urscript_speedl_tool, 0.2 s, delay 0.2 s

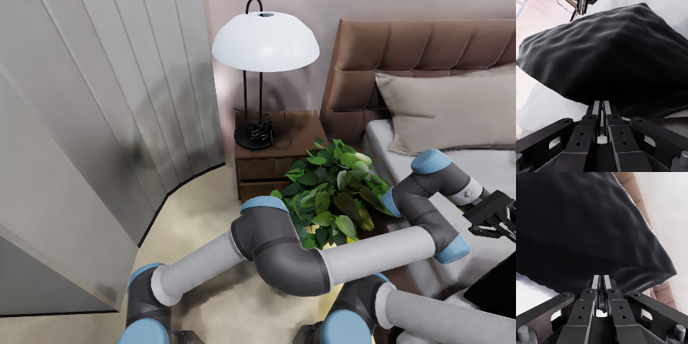R 882 557 -3, 4 24 97, 41 -89 20, 5. L 652 564 305, 76 42 -50, -60 75 -28, 4. Camera 1187, 0 73 68, 100 0 0

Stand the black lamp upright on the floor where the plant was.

speedl(in_tool([0.051, 0.002, -0.029, 0.00, 0.00, 0.00]), a=5) # right
rq_move(200) # right
speedl(in_tool([0.020, -0.007, -0.023, 0.00, 0.00, 0.00]), a=5) # left
rq_move(201) # left
